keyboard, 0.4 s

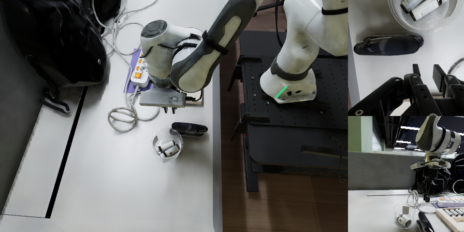R -19 753 410, 10 99 -13, -98 12 14, 25. Camera 875, 0 89 45, 100 1 0

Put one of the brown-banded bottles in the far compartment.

> a2 s37 i1 e16 l2 x1
